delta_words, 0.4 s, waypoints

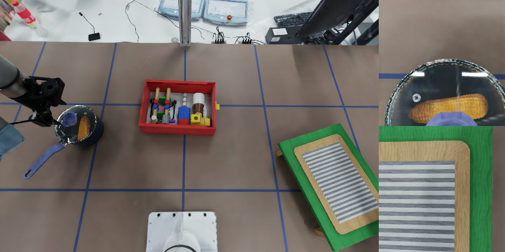R 654 536 80, -8 100 -3, 95 8 31, 43. L -466 600 277, 0 100 -1, 0 -1 -100, 76. Camera 788, 1 93 36, 100 -1 0

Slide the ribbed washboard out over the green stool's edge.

R right 0 open 1 L left 38 up 22 near 5 tipaway 0
